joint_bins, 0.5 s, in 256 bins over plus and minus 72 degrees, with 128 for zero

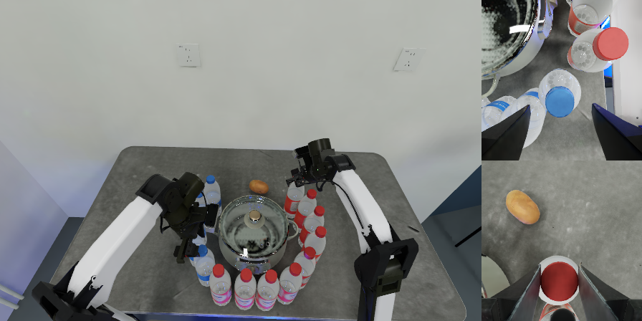R joints 16 115 119 -58 -4 -9, 498 -157 221, 51 22 -83, 42 -91 1, 31. L joints -27 85 95 -93 12 66, 214 151 248, -3 -25 -97, -100 6 1, 53. Camera -89 26 890, 70 3 -71, 6 -100 1

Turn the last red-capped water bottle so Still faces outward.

119 144 156 104 101 83 73 128 128 128 128 128 128 155
